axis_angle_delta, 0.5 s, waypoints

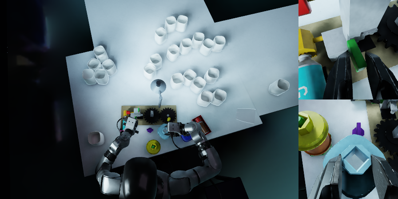R 255 -114 103, 4 75 -66, 100 -5 1, 34. L 330 65 39, 76 -30 -57, -36 -93 2, 18. Camera 77 -22 1150, 33 0 -94, -1 -100 0

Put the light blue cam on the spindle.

right position: 4.5 2.7 7.3; rotation: 0.03 0.01 -1.00 33.7; gripper: 0.0
left position: 0.2 0.4 0.0; rotation: 0.51 -0.42 0.75 1.7; gripper: 1.4
